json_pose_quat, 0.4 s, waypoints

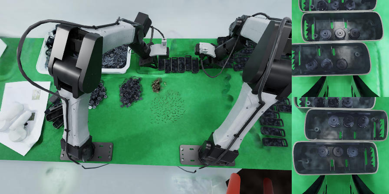R 395 -248 15, 3 49 -87, 100 -3 2, 27. L 398 -33 14, 0 -50 -86, -100 2 -1, 28. Camera 6 -18 604, 35 4 -93, 3 -100 -3
{"right": {"position": [0.395, -0.248, 0.015], "rotation": [0.170, -0.691, -0.677, -0.188], "gripper": 0.027}, "left": {"position": [0.398, -0.033, 0.014], "rotation": [0.184, 0.675, -0.690, 0.185], "gripper": 0.028}}

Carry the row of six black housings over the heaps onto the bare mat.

{"right": {"position": [0.393, -0.225, 0.040], "rotation": [0.186, -0.675, -0.680, -0.216], "gripper": 0.026}, "left": {"position": [0.391, -0.052, 0.041], "rotation": [0.194, 0.653, -0.702, 0.208], "gripper": 0.027}}
